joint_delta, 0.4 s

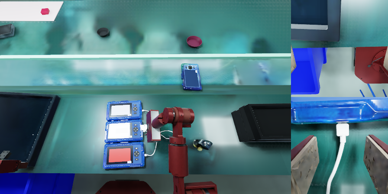R joints 162 -98 -83 -51 5 105 -89, 501 -173 38, 0 27 -96, 100 4 1, 36. L joints 34 79 -68 -110 -35 140 -38, 327 415 117, -1 1 -100, -1 -100 -1, 74. Camera 354 -176 767, 43 2 -90, 1 -100 -2

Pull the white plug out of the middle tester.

R512496510521485499482499
